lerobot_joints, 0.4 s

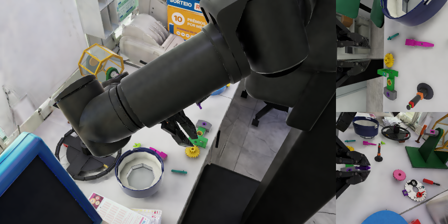R joints 35 -50 34 -125 -79 2 -21, 177 -86 79, 45 50 -74, -18 -76 -62, 12. L joints -63 39 -109 -99 174 31 74, 127 112 107, -65 1 -76, -1 -100 0, 29. Camera -21 596 847, 27 -58 -77, -90 -43 0
{"right_j1.pos": 35.3, "right_j2.pos": -50.2, "right_j3.pos": 34.2, "right_j4.pos": -125.1, "right_j5.pos": -79.0, "right_j6.pos": 1.9, "right_j7.pos": -21.2, "right_grip.pos": 12, "left_j1.pos": -63.4, "left_j2.pos": 38.9, "left_j3.pos": -108.7, "left_j4.pos": -98.6, "left_j5.pos": 174.4, "left_j6.pos": 30.6, "left_j7.pos": 73.9, "left_grip.pos": 28}

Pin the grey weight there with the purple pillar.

{"right_j1.pos": 38.6, "right_j2.pos": -49.1, "right_j3.pos": 37.1, "right_j4.pos": -119.7, "right_j5.pos": -59.5, "right_j6.pos": -4.4, "right_j7.pos": -9.7, "right_grip.pos": 0, "left_j1.pos": -63.4, "left_j2.pos": 38.9, "left_j3.pos": -108.7, "left_j4.pos": -98.6, "left_j5.pos": 174.4, "left_j6.pos": 30.6, "left_j7.pos": 73.9, "left_grip.pos": 28}
